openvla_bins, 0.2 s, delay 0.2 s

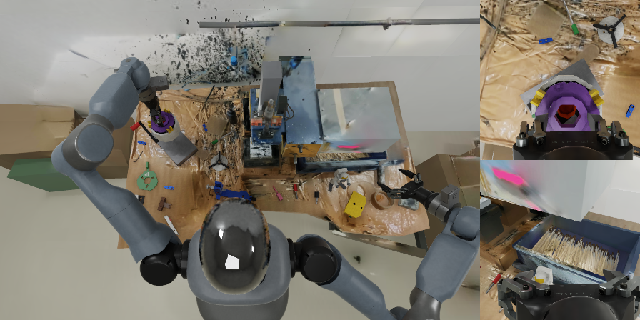R 567 61 1040, -40 -43 81, 87 -46 18, 103. L -337 -173 1158, 2 36 93, 24 90 -36, 60. Camera 1283, -1 -36 -93

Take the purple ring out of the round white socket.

128 128 128 128 128 128 255 127 127 126 128 128 128 106
